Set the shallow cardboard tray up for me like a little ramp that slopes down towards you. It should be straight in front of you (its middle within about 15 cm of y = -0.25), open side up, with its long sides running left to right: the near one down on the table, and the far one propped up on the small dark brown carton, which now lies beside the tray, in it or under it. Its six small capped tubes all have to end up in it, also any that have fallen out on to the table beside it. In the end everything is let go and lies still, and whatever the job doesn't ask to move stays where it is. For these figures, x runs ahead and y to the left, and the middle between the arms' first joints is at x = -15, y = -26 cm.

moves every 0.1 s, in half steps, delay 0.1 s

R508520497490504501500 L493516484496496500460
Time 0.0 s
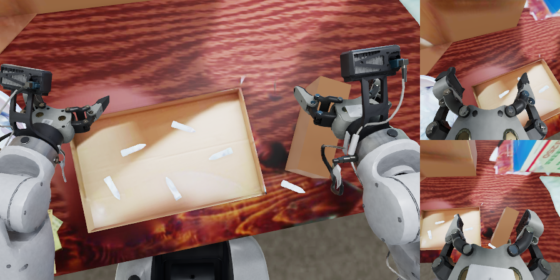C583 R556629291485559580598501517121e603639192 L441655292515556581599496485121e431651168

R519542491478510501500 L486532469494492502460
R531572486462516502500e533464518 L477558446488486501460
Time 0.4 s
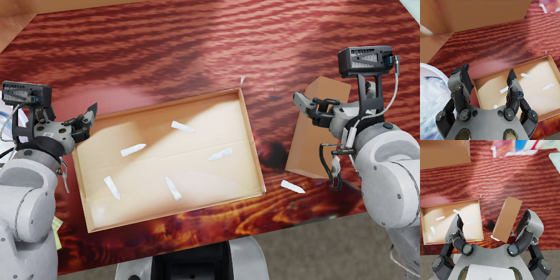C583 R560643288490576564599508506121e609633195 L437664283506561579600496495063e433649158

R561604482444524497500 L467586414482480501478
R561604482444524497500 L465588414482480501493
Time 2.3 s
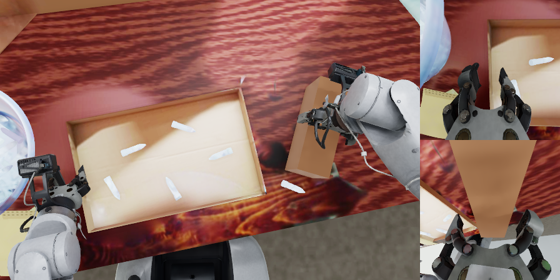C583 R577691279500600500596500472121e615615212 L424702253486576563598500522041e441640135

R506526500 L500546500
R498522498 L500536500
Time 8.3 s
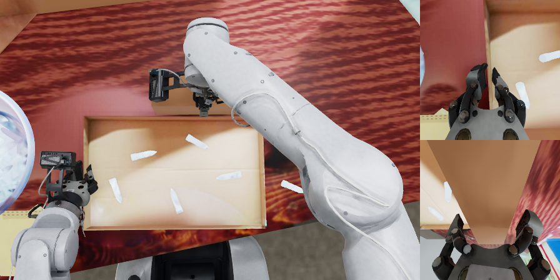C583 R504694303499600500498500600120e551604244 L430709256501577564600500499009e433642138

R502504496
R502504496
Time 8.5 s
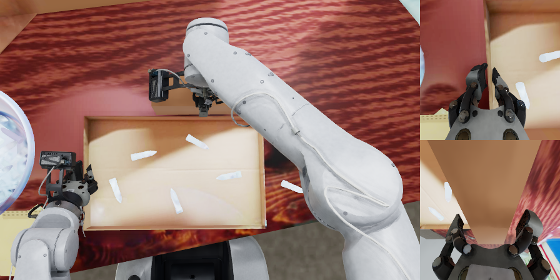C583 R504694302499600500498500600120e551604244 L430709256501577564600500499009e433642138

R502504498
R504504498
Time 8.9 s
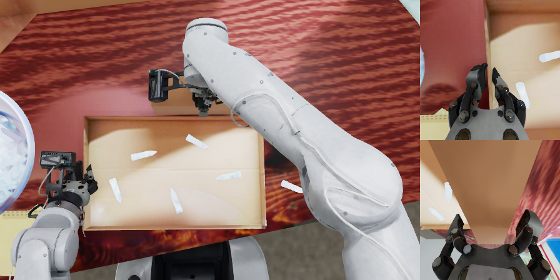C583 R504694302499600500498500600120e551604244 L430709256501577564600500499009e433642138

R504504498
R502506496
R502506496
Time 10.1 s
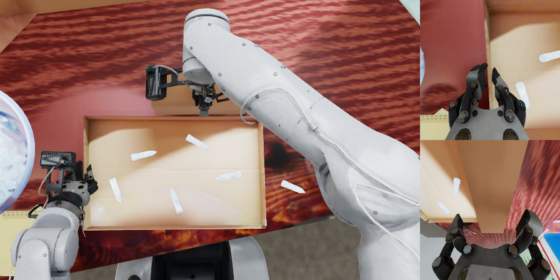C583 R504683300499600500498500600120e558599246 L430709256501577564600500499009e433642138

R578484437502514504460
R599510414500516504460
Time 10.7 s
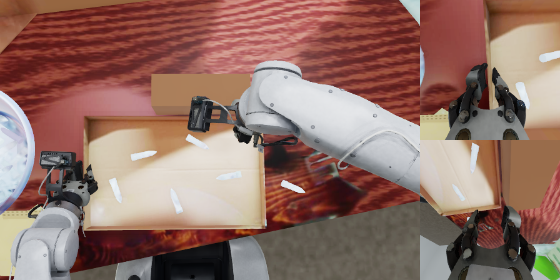C583 R530681276491600503516498599048e599594235 L430709256501577564600500499009e433642138

R604538400498520506500
R602540398498520506500
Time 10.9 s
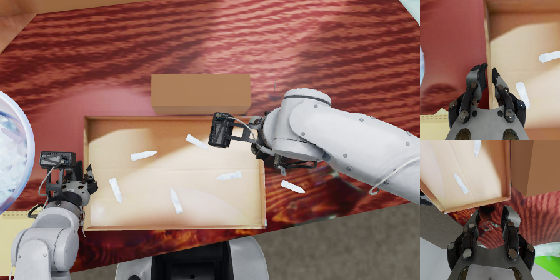C583 R540684267489599505522498597047e610595226 L430709256501577564600500499009e433642138

R600542398498518506500
R596544400498518506500
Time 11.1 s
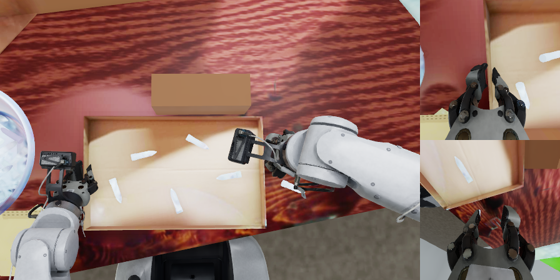C583 R549687258486599506528498596047e619595216 L430709256501577564600500499009e433642138

R592542403496518506500
R573534424496514504500
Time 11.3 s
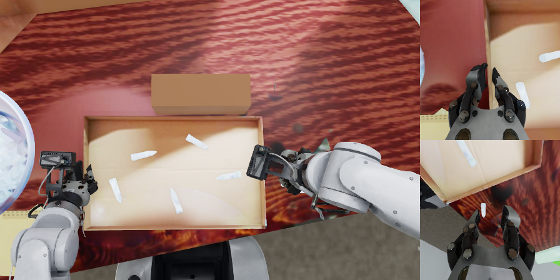C583 R557691250484598507534498594047e625594205 L430709256501577564600500499009e433642138

R554526443496512502500
R526516468498506500500
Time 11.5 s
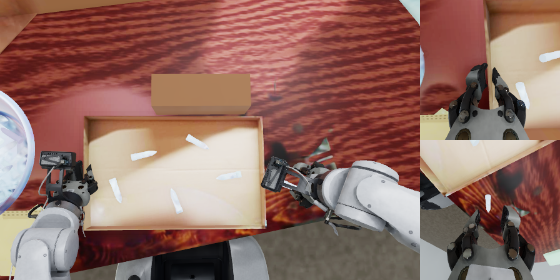C583 R562693246484598507537499593047e627594200 L430709256501577564600500499009e433642138

R511510483
R500506492
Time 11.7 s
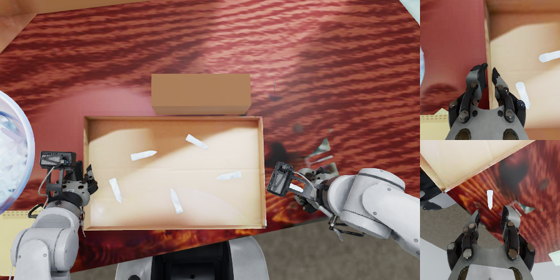C583 R564694244484598508538499592047e628593197 L430709256501577564600500499009e433642138

R502506492
R502506492
R502504492
R500504492
R500506492
R502506492
R502506492
R502506492
R502506492
R502506492
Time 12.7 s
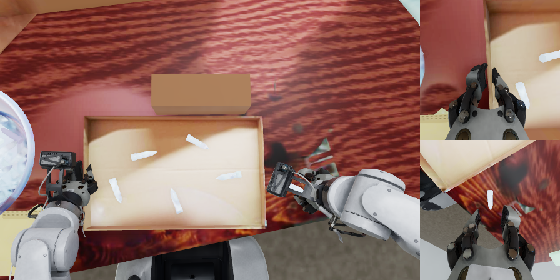C583 R564694243484598508538499592047e628593196 L430709256501577564600500499009e433642138

R500504496
hold
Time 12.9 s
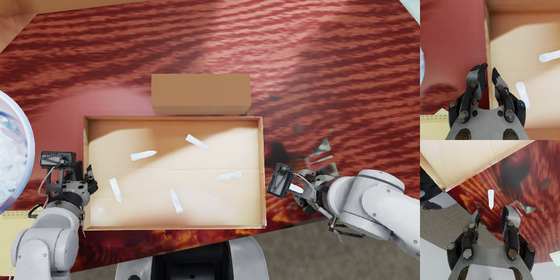C583 R564694243484598507538500592047e628593196 L430709256501577564600500499009e433642138

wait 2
R502526500
R502552500
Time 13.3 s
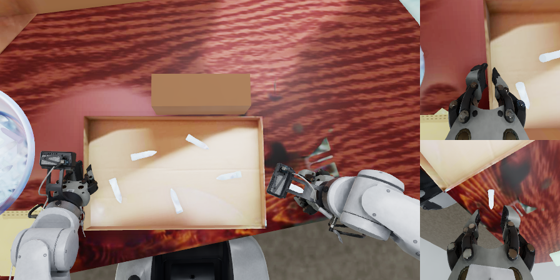C583 R564696243484598508538499592047e628594197 L430709256501577564600500499009e433642138

R504570496498498500500
R502576496
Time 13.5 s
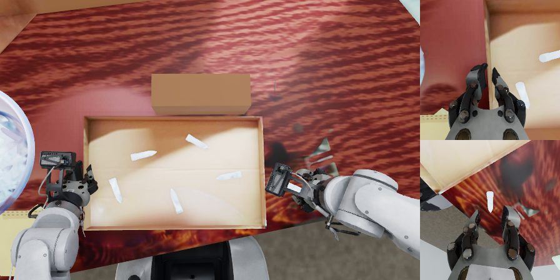C583 R564702243483598507538499593047e627596200 L430709256501577564600500499009e433642138

R502562496
R500544496
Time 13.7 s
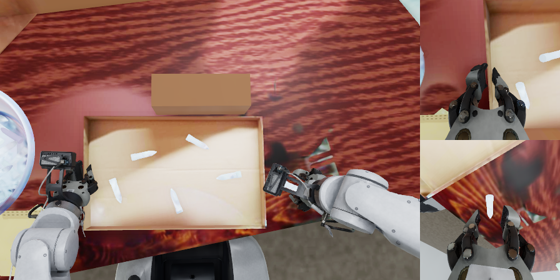C583 R565709243484598507538500593047e626598203 L430709256501577564600500499009e433642138

R498520498500498500460
R500506498500500500460
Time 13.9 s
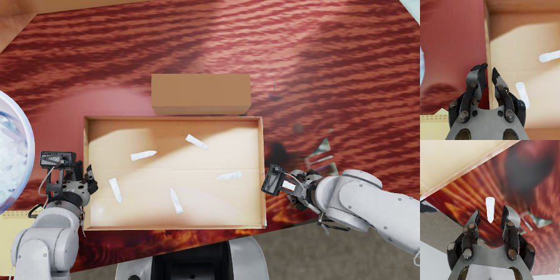C583 R565712243484598507537500593034e625599204 L430709256501577564600500499009e433642138

R498500500500500500467
R498500500500500500486
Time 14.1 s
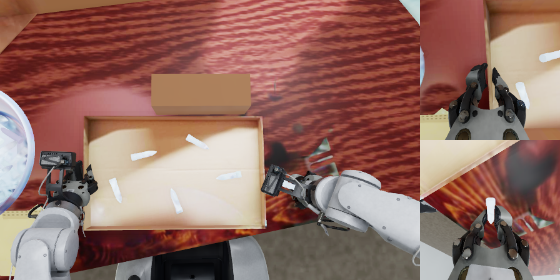C583 R565712243484598507537500593015e625599204 L430709256501577564600500499009e433642138

R500500500500500500486
R500500500500500500486
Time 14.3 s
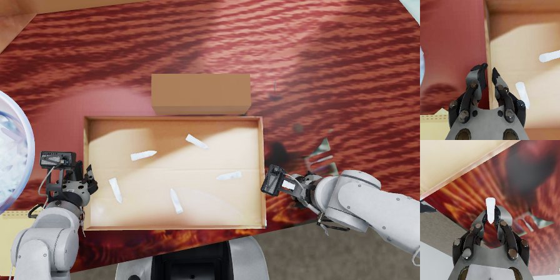C583 R565712243484598507537500593015e625599204 L430709256501577564600500499009e433642138

R500472500
R500444500
R500434506
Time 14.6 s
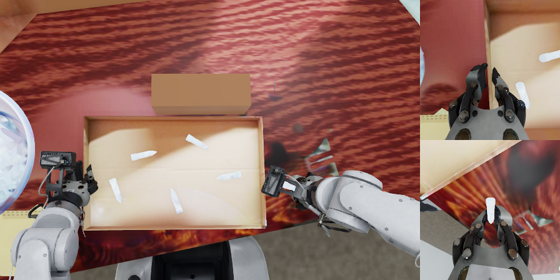C583 R565707242484599506537501593015e626597202 L430709256501577564600500499009e433642138

R500438506
R500464504
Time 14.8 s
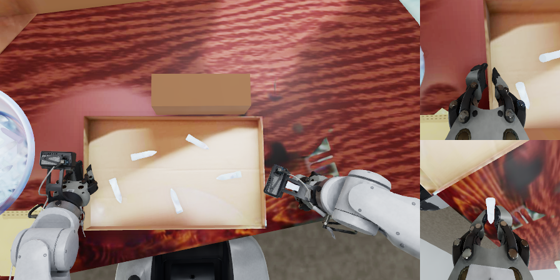C583 R565701242484599506537500593015e627595199 L430709256501577564600500499009e433642138

R500486504
hold
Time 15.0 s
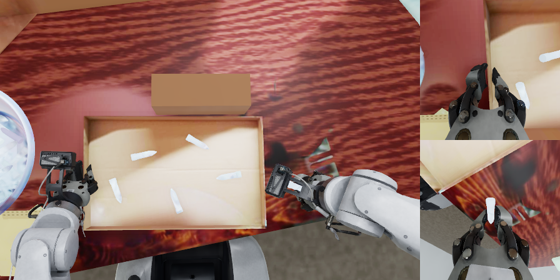C583 R565699243484598507537500593015e628595199 L430709256501577564600500499009e433642138

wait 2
R480500497500508500490
R460500494500516500490
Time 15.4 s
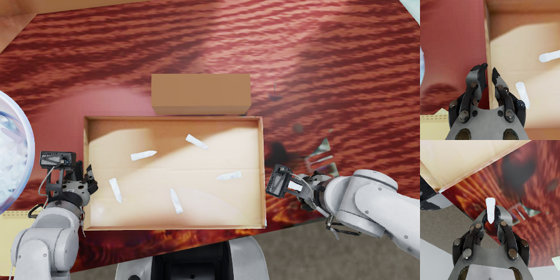C583 R564699243484598508541499591015e627595199 L430709256501577564600500499009e433642138

R423500481498526502490
R399502476498536502490
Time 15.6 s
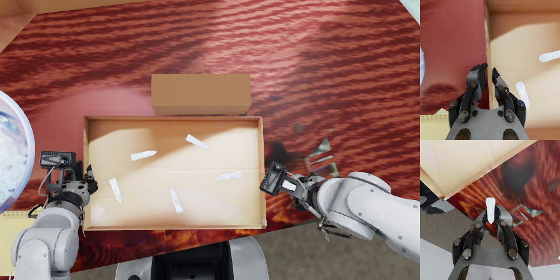C583 R560699242485599509547499588015e626596202 L430709256501577564600500499009e433642138

R378502470500538502490
R372502468500538502490
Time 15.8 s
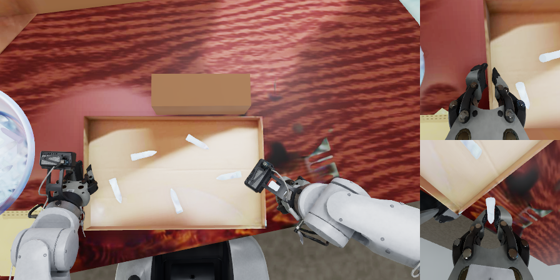C583 R548700240488598512565499576015e621601210 L430709256501577564600500499009e433642138

R384506469498532502490
R403512474498526502490e437572540
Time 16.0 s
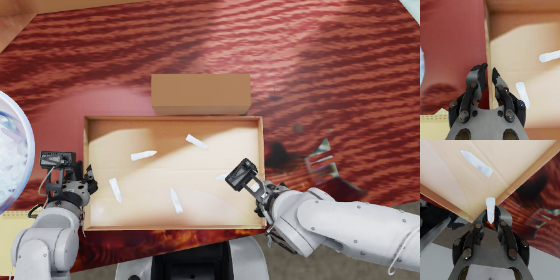C583 R536700237489598514574499567015e615607217 L430709256501577564600500499009e433642138

R441532484498514502490e457564511
R469548486498504504490
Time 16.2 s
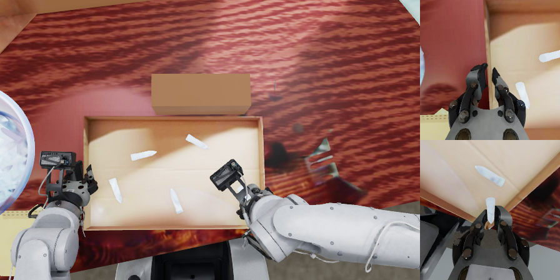C583 R531701237490598514578499563015e611612219 L430709256501577564600500499009e433642138

R490548493
R496538496
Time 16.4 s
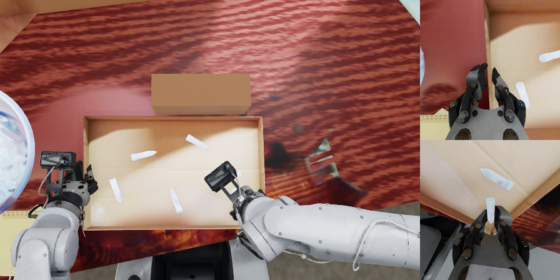C583 R529706236489598514579500562015e608616219 L430709256501577564600500499009e433642138

R498520498500500500522
R498508498500500500522
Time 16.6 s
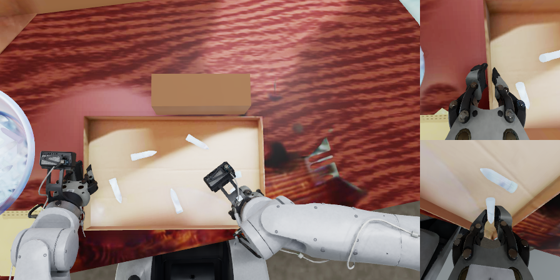C583 R528709235489598514579500562017e608618218 L430709256501577564600500499009e433642138

R498500500500500500518
Re500508492
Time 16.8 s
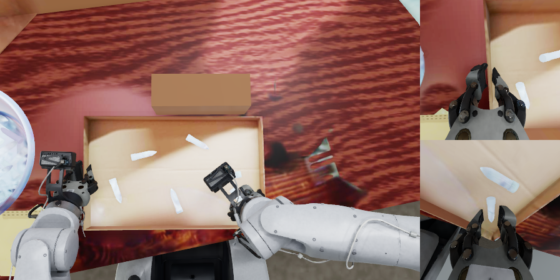C583 R528710235489598514579500562035e608618218 L430709256501577564600500499009e433642138

Re500508492
hold
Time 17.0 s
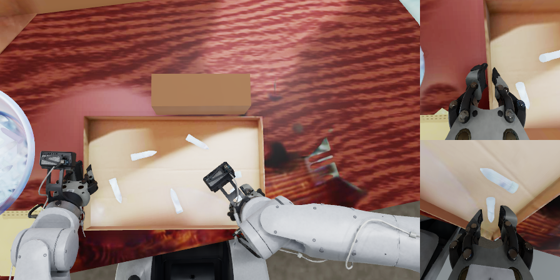C583 R528709235489598514579500562036e608619218 L430709256501577564600500499009e433642138

hold
hold
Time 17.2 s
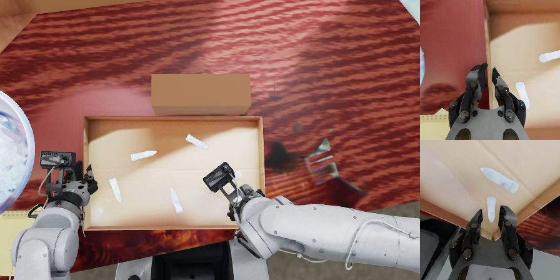C583 R528709235489598514579500562036e608619217 L430709256501577564600500499009e433642138

hold
R502480500504510502500
R502456498510518503500
R509440517518530507500
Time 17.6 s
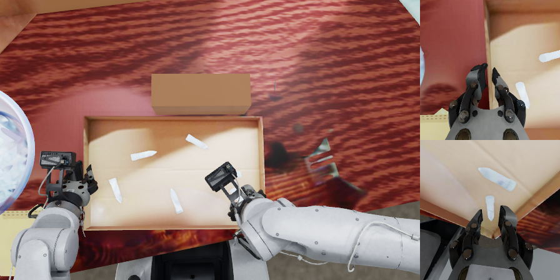C583 R529705235490598518583498556036e609618216 L430709256501577564600500499009e433642138

R516434535521540509500
R536454572523546509500e519570385
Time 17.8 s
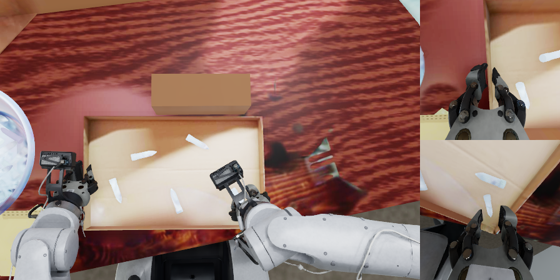C583 R530698241490595529589496545036e612621210 L430709256501577564600500499009e433642138

R547480589521554511500e499576384
R554496594519552509500
